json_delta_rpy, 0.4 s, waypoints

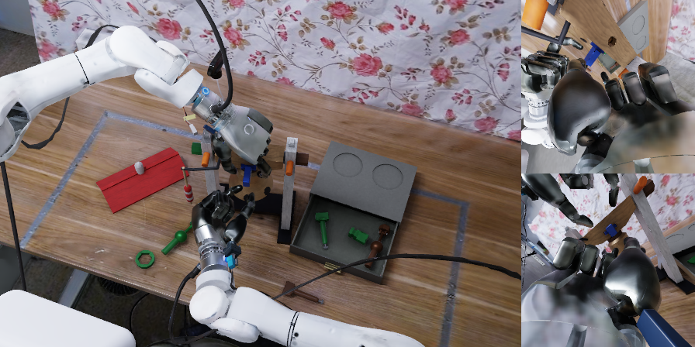R 515 -26 241, 93 -37 7, -38 -91 15, 24, tips 2 -154 238, 3 -186 239, 9 -149 145, 31 -152 138, 49 -153 126. L 522 -29 317, 9 2 -100, 22 -98 0, 42, tips -36 146 228, -34 198 225, -17 159 128, 3 162 122, 21 171 111. Camera -113 -283 1311, 53 19 -83, 33 -94 0

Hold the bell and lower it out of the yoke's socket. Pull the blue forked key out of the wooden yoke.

{"right": {"position": {"x": 2.3, "y": 20.1, "z": 0.2}, "rotation": {"roll": -2.9, "pitch": -8.2, "yaw": 1.6}, "grip": 0.27, "thumb": {"thumb_x": 0.3, "thumb_y": -0.8, "thumb_z": -0.3}, "index": {"index_x": 0.2, "index_y": 0.7, "index_z": -0.2}}, "left": {"position": {"x": 0.2, "y": 0.1, "z": -0.3}, "rotation": {"roll": -0.5, "pitch": 0.3, "yaw": 0.8}, "grip": 0.47, "thumb": {"thumb_x": 0.3, "thumb_y": 0.8, "thumb_z": -0.2}, "index": {"index_x": 0.3, "index_y": -0.8, "index_z": -0.2}}}
